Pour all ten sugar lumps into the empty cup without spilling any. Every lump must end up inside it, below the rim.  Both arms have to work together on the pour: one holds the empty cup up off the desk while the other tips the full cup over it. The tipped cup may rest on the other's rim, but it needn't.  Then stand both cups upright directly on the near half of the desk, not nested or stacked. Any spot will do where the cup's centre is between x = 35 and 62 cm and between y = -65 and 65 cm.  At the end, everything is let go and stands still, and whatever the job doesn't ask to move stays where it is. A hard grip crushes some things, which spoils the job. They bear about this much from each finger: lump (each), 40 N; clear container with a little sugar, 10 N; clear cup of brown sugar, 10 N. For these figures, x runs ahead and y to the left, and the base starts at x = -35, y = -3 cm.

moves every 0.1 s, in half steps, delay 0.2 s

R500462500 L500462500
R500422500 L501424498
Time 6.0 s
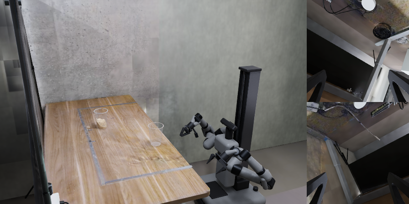C520 R556773781428564472500460409089e630797845 L597773659426563476560545434089e695798657

R498388499 L502390494
R499382496 L501384496
R500378494e443408500 L501382498e455406464
R501380492497498503500 L502382501
R497432495499498496500 L499434497500500494500
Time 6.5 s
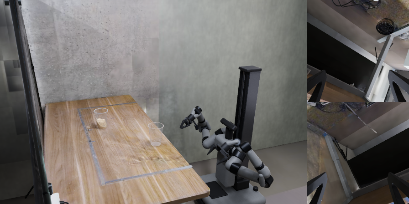C520 R556752782428563472500459409089e620787846 L597751659425562476559546433089e688788650

R492432497499500496500 L494436492502498494500
R498444499502502494500 L503452492501496492500
R497416501497500501500 L501424492500498500500
R501438503503502497500 L506442489500494494500
R497416501497500501500 L501422490502496501500
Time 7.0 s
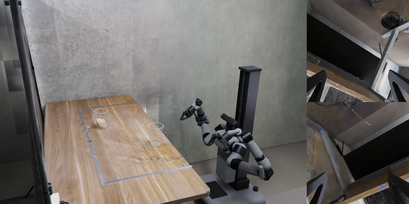C520 R556733781428562470502458409089e616770846 L596733660424561478557546432089e685771648

R500438500501502498500 L503442491501496496500
R501458504504504495500 L505466491499496489500
R499440502501502498500 L503444491499496496500
R498440506501502496500 L505450491501494492500
R497416503496500501500 L503424491500498500500
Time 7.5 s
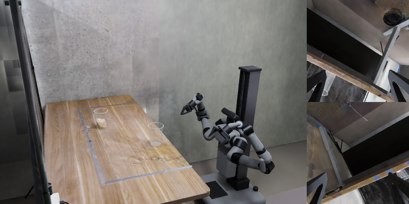C520 R556722780428562470502459409089e616758846 L596721660424561478557547433089e684759648

R502438501503502497500 L506440489500496494500
R497418501497500501500 L503420491500498500500
R499440502501502498500 L503442491499496496500
R501460504502504494500 L505468491499494489500
R500440500501502498500 L503444491499496496500
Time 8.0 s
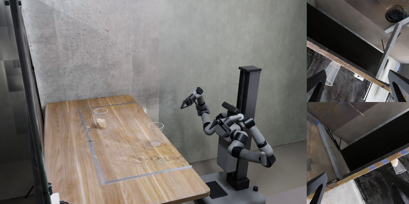C520 R556706781427561469502457410089e616744846 L596706660423560478556548433089e684745647

R499440504501502496500 L505448491501496492500
R497416503496500501500 L504422489502498501500
R501438503503502497500 L505442491498494493500
R497418501497500501500 L501422492500498500500
R500440500501502498500 L503442492499496496500
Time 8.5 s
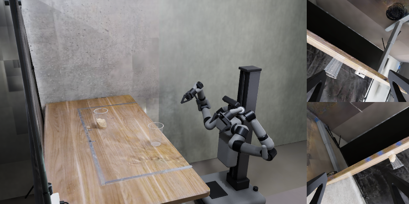C520 R556694781427562470502458409089e616732846 L596694660423560478557548433089e685733648

R501458504504504495500 L507464492499494491500
R499438502501502498500 L503444491499496496500
R498440506501502496500 L506448489501496492500
R497416503496500501500 L502420488502498501500
R502438501504502495500 L505442491499496491500
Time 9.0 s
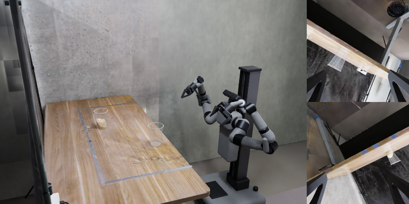C520 R556684781428562470502458409089e616721846 L596683660424561478557547433089e685722648

R497418501497500501500 L501424492500498500500
R500440500501502498500 L503444491499496496500
R501460504504504495500 L507466492499494489500
R499440502501502498500 L503442491499496496500
R500440506501502496500 L505448491499494491500
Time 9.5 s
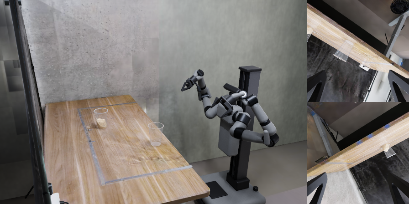C520 R556670780427562470502459409089e615707846 L596669660423560478557547432089e684707647

R497416503496500501500 L503422491500498500500
R500440500501500498500 L503444491499496496500
R501460503504502495500 L506466489499494491500
R500440500501502498500 L503442491499496496500
R499442504501502496500 L506448489501496492500
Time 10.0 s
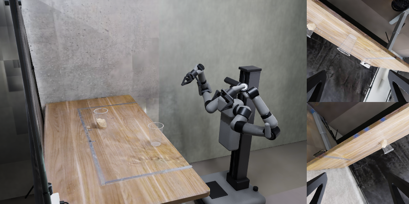C520 R556658781428562470502459409089e616694846 L596657660424561478557547432089e684695647

R497416503496500501500 L504422489502496501500
R501438503501502496500 L505442491500494494500
R498426499497500501500 L503432492499498497500
R502446501504502495500 L505450491499496491500
R497430501498500499500 L503436491499496497500
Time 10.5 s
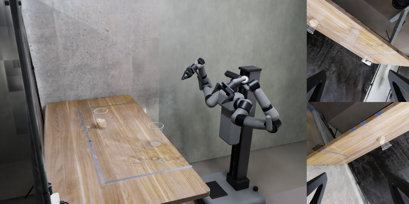C520 R556645781428562470502458409089e616682846 L596644660424561478557547433089e684683648

R501446503504502495500 L506450489501494492500
R501466503 L505472491499496491500
R501486503 L505490491499496491500
R499490504e498496499 L505496491500496494500e498496499
R499494504e494506498 L503500491e495506496
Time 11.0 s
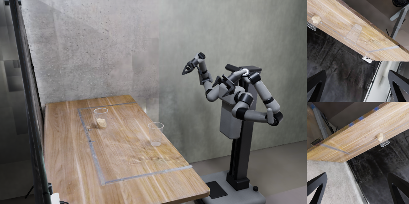C520 R556636781428563471501460409089e617672846 L596635660424562477558546433089e685673648

Re494510498 L503504491e495510496
Re494512498 L503506491e495512496
Re494512498 L504504493e495512496
Re494510500 Le495510496
Re494510500 Le493510496
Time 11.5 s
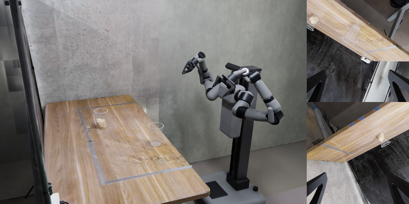C520 R556636781428564472501460408089e617671846 L596635659426563477559545434089e685672648

Re494510500 Le493508496
Re494510500 Le493508496
Re494510500 Le493508496
Re494510500 Le493508496
B505500504
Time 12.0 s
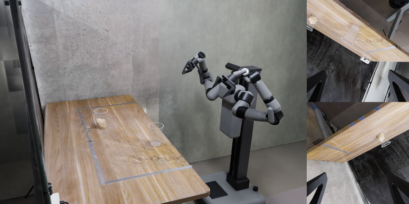C520 R556636781428564472500460408089e617671846 L596636659426563477560545434089e685672648

B510500507
B515500510
B519500511
B520500512
B520500512
B519500512
B519501511
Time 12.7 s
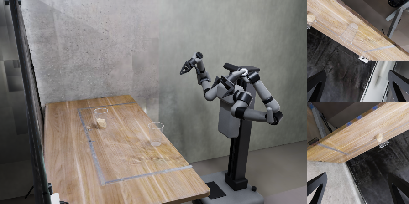C520 R551636777429564470502460408089e611671844 L594636656427563475561545435089e684672647

B519501511
B519501511
B519501512
B519501512
B519501512
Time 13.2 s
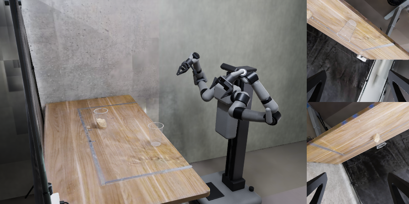C520 R544636772430564468505460409089e601671840 L591636652428563472563545437089e681672646

B519501511
B520501511
B520501511
B520502512
B519502512
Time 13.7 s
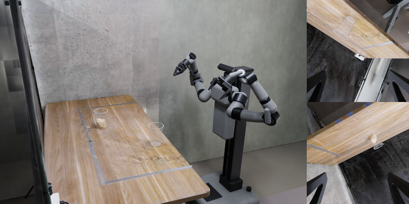C520 R538636767431564466508460409089e594671837 L589636648428563470565545439089e678672645

B519502512
B519501512
B519501511
B520501511
B520501511
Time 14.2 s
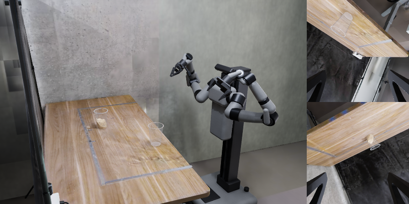C520 R531636761432564464511460409089e584671832 L586636644429563468567545441089e675672644

B520501512
B519501512
B519501512
B519502512
B519502511
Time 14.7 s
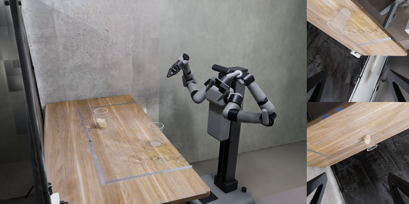C520 R526636756433564462513460409089e577671829 L583636640430563466569545443089e673672643

B520502512
B520501511
B520501512
B520501512
B519501512
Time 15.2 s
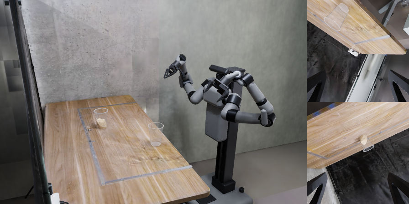C520 R520636749434564460516460410089e569671824 L581636636431563464570545445089e671672641

B519501511
B519501511
B520501511
B520501512
B520501512
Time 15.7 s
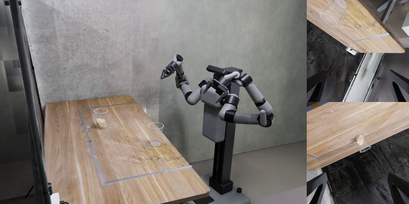C520 R514636743436564458519460410089e560671819 L578636631433563462572545448089e668672640

B520501512
B520502512
B519502511
B519502511
B519501511
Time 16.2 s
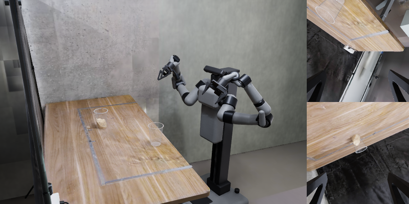C520 R509636737437564456522460411089e553671814 L577636627434563460574545450089e666672638

B520501512
B520501512
B520501512
B520501512
B520501511
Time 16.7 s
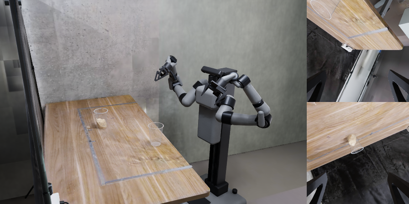C520 R503636730438564454524460412089e545671809 L575636623435563458575545452089e663672636

B520501511
B519501511
B519501512
B514501508
B510501505
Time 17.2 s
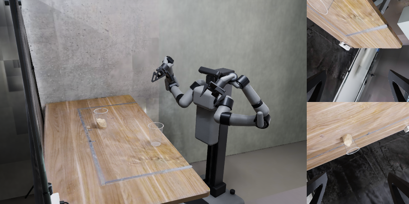C520 R498636723440564452527460413089e538671804 L572636618436563456577545454089e661672634

B505501502
hold
hold
hold
R485504497490504493500 L491506498512496501500
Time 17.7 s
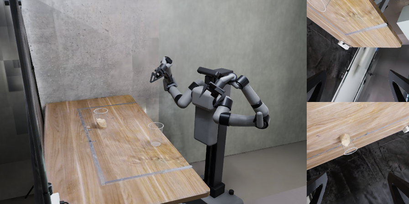C520 R496636721440564451528460413089e535671802 L572636617437563455577545455089e660672634

R472512494482508484500 L481512499520494503500
R459520492477512478500 L472520501531494505500
R454522491475514477500 L462526504534496508500
R451524489473514475500 L456524505536496512500
R450526490472514474500 L451518509537496515500
R450528490472514474500e496524499 L443514513536498519500e491504486
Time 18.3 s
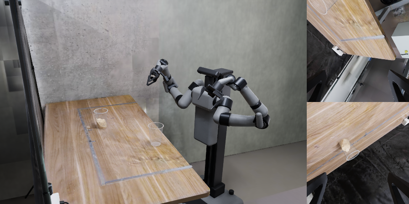C520 R486640719447564444510439421089e537674802 L568642616440572466580554474089e659672633

R447530491473514475500e492524497 L439510512535500523500e491506486
R454510491471514481500 L439492512529498531500
R452502494469516482500 L438476506528494540500
R444528491471516476500 L425496504538494540500
R443534493472514474500 L409510505552490544500
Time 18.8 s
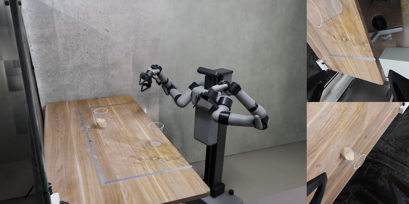C520 R475647716454562436488424436089e537678803 L563651617445581480584554491089e658672631

R446532492473514475500 L396526506566486546500
R446530492473514475500e489512494 L381540507579482548500
R450532488473512475500e488512493 L368556507592478550500
R473504493481508489500 L368556507592478550500
R471496496480510490500 L355570507605474553500
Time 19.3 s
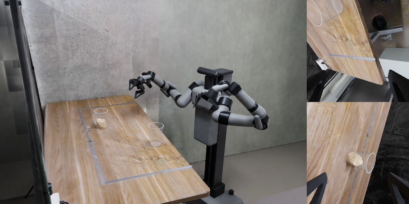C520 R460659714459557429460419458089e536680803 L563651617445581480583555491089e658673631

R478500496486506492500 L369574503600476544500
R466518495483508485500 L376578500595474540500
R460522490477510481500 L382572498589472538500
R447534491472516474500 L389568492585470536500
R450532490472516477500 L394568489581470535500
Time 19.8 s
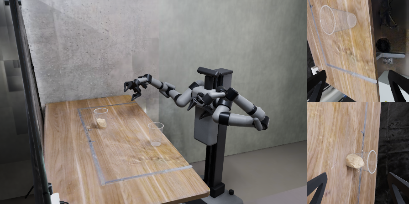C520 R453662713460550423448418474089e534681802 L553657618436577503576563515089e658673631

R452530487472514477500 L398566487578470533500
R451530489473514475500 L401564486576468531500
R453528490473514475500 L405562484575468530500
R454526488472514477500e477494491 L409560482573466529500
R455522487472514477500e476490489 L411558479571464528500
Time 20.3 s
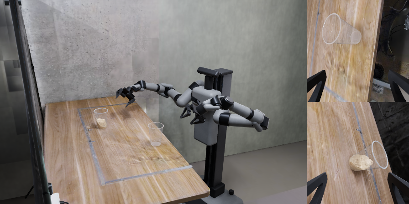C520 R439674710460539417427432504089e530679801 L542668620429566526569557544089e657673629

R458512489471516479500 L415556477570464527500
R457506491473516480500 L416554475568464526500
R463518485474514478500 L420552471568462526500
R465516487471514479500 L423548470567462524500
R467510483471514479500 L427546471565462523500
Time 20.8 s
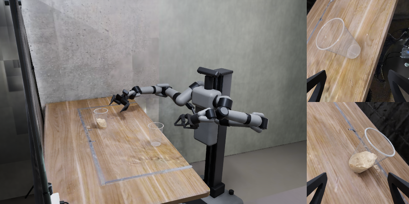C520 R429683707456529415415455528089e524676798 L533678623424551541563542565089e655673627

R469508485473514480500 L433542470562462521500
R473502485477512483500 L439536468554464518500
R483496490484508491500 L451526466541466515500e485488477
R486494489486508492500 L459518465529468511500e488484479
R487496490486508489500 L466486472515474513500
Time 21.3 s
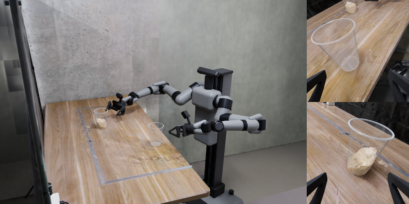C520 R423688705452520415413478544089e519669795 L525687623418530549555517582089e652673625

R488500493487506490500 L468460466504474518500
R488496493488506493500 L475492464508474509500
R488500493487508490500 L476510465514474505500
R490504493488508489500 L475508467514472505500
R492508497490508490500 L476506462511472506500
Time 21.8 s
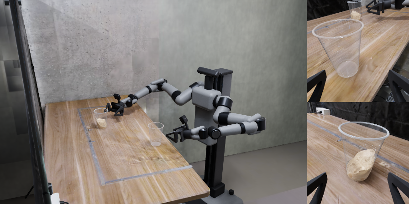C520 R421688702449513415414494551089e516663792 L521688625415516551552503586089e650671622

R494502498494504495500 L481504461505474504500
R496496499 L484502461499476502500
R497494500 L485498457496476502500e499488494
R497492500 L486500458496476502500
R499492502 L485488464492476504500
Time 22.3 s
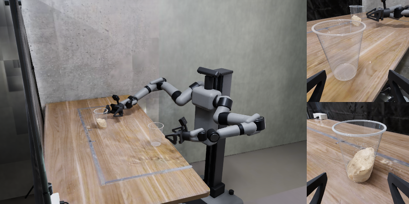C520 R420690701447513416416501554089e514660790 L520690625414512550550497587089e649671621

R499492502 L482480464492476504500
R500494500 L488498469497482500500
R499496502 L492500477499486502500
R500496500 L496500482499488502500
L497496490497494500500
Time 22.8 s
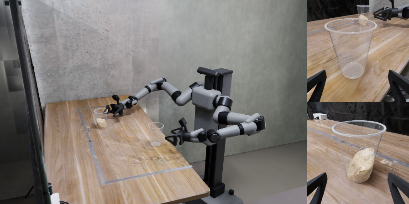C520 R420690701447512416416500554089e514660790 L519690621410512543543498590089e649670621

L498496496
L498496496
hold
hold
hold
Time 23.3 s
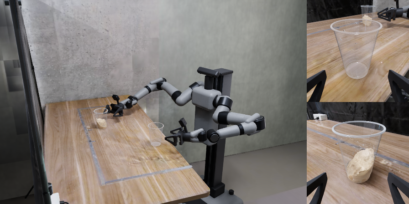C520 R420690701447512416416501554089e514659789 L518689620409512541541500591089e647669620

hold
R485508479 L476508509
R470516460 L451516519
R470524443504498501500 L439518532
R479522445506496499500 L445512524
R483522455506498499500 L456514522
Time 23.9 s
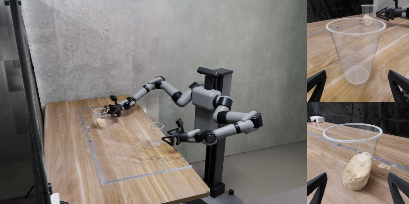C520 R414690696445510417417501555089e510656783 L511691623409511540541501591089e641663617

R490514473 L475506514e457464491
R492506474 L477500511e462464494
R488502479 L477498508
R491500476 L475490514
R495500476 L481494506
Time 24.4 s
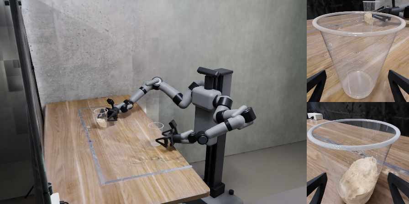C520 R410694690445512417417500555089e505655773 L505695626409513540541499591089e629654614

R496502482 L484496505e471476499
R498500486 L489498504e476476499
R498498486 L489500504
R496498485 L484490505
R496498482 L482492507
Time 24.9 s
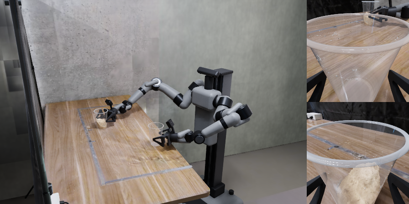C520 R409694687445512417417500555089e504655769 L501695628410513540541499591089e623650614

R499500484 L489494502
R501500488500498500495 L494496501502498501495e487486500
R502498494500498500495 L498496499502498501495e490486500
R501496496498498499495 L498498499503500500495
R502496494500498500495 L498492503502500501495
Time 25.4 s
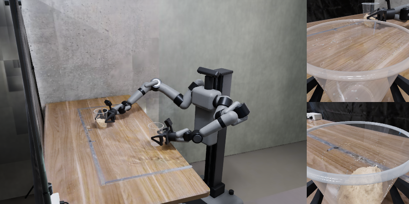C520 R408694685445512417416500555084e503655767 L499694628409513540540500592084e620648614

R501498496500498500495 L499496504502500501495
R502500497500498500495 L499496502502502501495
R501498498500498500495 L499496502502500501495
R501498498500500500495 L499496504500502500495
R500498500500500500495 L500496503500502500495
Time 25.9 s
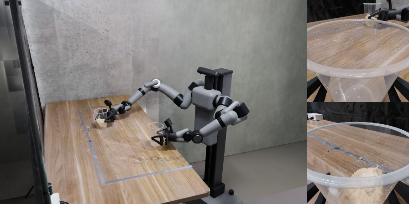C520 R408694684446512416416500554076e503656767 L498693628409512539540500592076e620648614

R500498500500500500495 L500498503500502500495
L500498503500500500495
R500498500500500500509 L499498502500500500509
hold
hold
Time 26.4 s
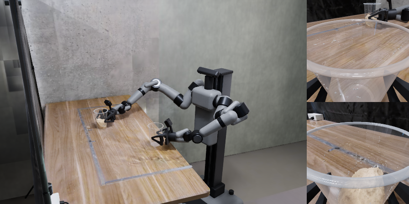C520 R408694684446512416416500554075e503655767 L498693628409512539540500592075e620647614

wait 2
R500484500 L500494500
R500468500 L500488500
R500446500 L500482500
R498422499 L502476501
R501410496 L501472498
R506408492 L501470498
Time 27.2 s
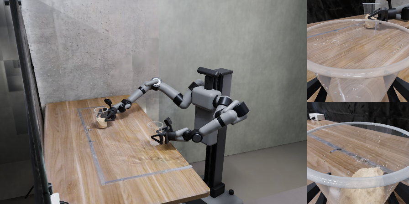C520 R408690684447513416415501553075e504653768 L498691629409512540540500592075e620646614

R509426492 L503476500
R519434481501496508500e508488516 L503478502501502496500
R529438471505490514500e508492513 L503478502500504493500
R541454461507482520500 L502476504499504492500
R544466460511478526500 L503482502500504490500
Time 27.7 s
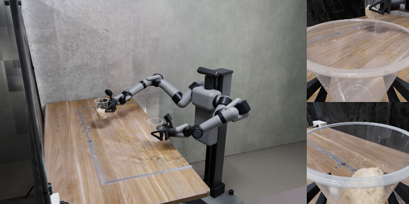C520 R412672679449512415414496550075e506647771 L498685628409514539539500592075e622643615

R551474451510476527500 L505490506500506490500
R555474446507478525500 L505492504500504490500
R547478453506484519500 L505494504500504493500
R547484453505486516500 L505494504500504493500
R547484450506486519500 L505498504500504493500
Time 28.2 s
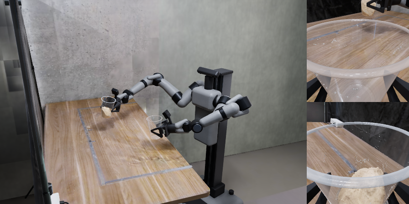C520 R423669670461511408409476535075e506646771 L498682628410520540540498592075e623639616

R546482452504486518500 L503496502500504493500e507502500
R550486450504488515500 L503498502500504493500e508504499
R550488450504488515500 L502494504501504496500
R548488451503488512500 L504500498
R548490451503490512500 L504498501502502494500
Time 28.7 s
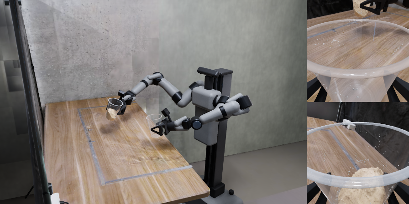C520 R435668658471512405410462523075e506643767 L498681629412525541542497591075e623638617

R550492450502490514500 L504498501500502493500
R550492452503490512500 L503496502501504496500
R547492453503490512500 L503498502501504496500
R548496451503492512500 L503502500502502494500
R547494453503492510500 Le504506498
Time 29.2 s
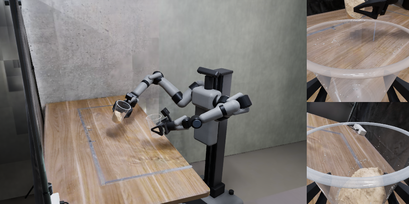C520 R446668647478513403413453514075e505640761 L498681630413527542542495591075e623637617

R548496456501492508500 L503498500501504496500e504508498
R541496461501494508500 L502496501
R537494463501494508500 L501502498499500494500
R531496471502494507500
R524494478501496506500
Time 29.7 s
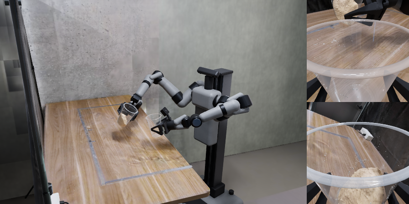C520 R456669637482514403415448508075e505638756 L498680630414529543543494590075e623637617

R520492480e499502494
R517492483499498504500e498504496
R511498488 L500496500
R502500494500500503500 Le504508498
R504496491 Le504510498
